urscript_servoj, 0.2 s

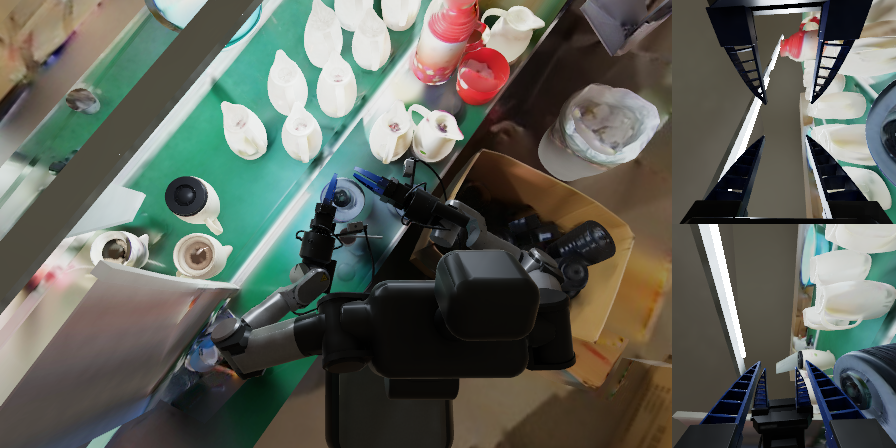R joints -29 -25 47 -107 -37 8 -9, 396 162 334, 51 86 1, 3 -1 -100, 66. L joints 18 67 -29 -135 -85 42 59, 378 229 338, 97 -25 6, 5 -2 -100, 59. Camera 62 237 1509, 16 -1 -99, -2 -100 1
servoj([-0.5024, -0.4397, 0.8209, -1.8668, -0.6380, 0.1474, -0.1490]) # right
rq_move(91) # right
servoj([0.3214, 1.1629, -0.5072, -2.3609, -1.4875, 0.7272, 1.0285]) # left
rq_move(109) # left

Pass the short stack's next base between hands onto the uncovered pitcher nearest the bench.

rq_move(90) # right
servoj([0.3268, 1.1880, -0.5355, -2.3754, -1.5129, 0.7032, 1.0100]) # left
rq_move(105) # left
